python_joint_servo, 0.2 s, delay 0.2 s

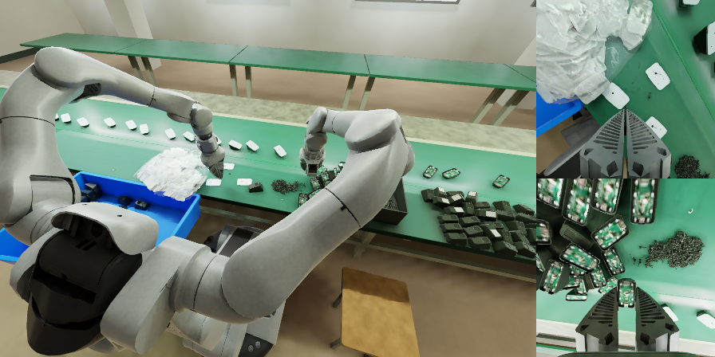R joints 41 -37 -143 -87 -40 35 24, 674 -247 83, 47 1 -88, -17 98 -8, 40. L joints -47 28 147 -103 136 -12 48, 518 151 54, 8 -4 -100, 86 -50 9, 1. Camera -82 -273 751, 67 21 -71, 30 -95 1
right.servo_j([0.712, -0.653, -2.503, -1.520, -0.694, 0.604, 0.419])
right.gripper.move(0.040)
left.servo_j([-0.821, 0.483, 2.572, -1.802, 2.382, -0.215, 0.836])
left.gripper.move(0.001)

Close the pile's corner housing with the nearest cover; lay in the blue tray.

right.gripper.move(0.032)
left.servo_j([-0.843, 0.411, 2.618, -1.752, 2.538, 0.069, 0.840])
left.gripper.move(0.000)
